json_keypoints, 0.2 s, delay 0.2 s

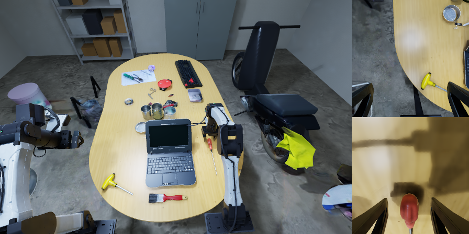R 444 -306 24, -16 1 -99, 0 -100 -1, 58. L 274 358 318, 48 1 -88, 0 -100 -1, 98. Camera -110 -66 873, 67 -3 -75, -5 -100 0
{"right": {"points": [463.4, -307.1, 142.5, 444.2, -266.5, 24.5, 444.2, -344.6, 23.5]}, "left": {"points": [217.0, 357.3, 423.7, 274.4, 299.2, 317.8, 274.0, 417.4, 318.7]}}

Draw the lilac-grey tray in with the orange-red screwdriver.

{"right": {"points": [459.2, -306.9, 139.7, 435.3, -267.2, 22.3, 435.4, -345.2, 21.8]}, "left": {"points": [217.0, 357.3, 423.7, 274.4, 299.2, 317.8, 274.1, 417.4, 318.7]}}
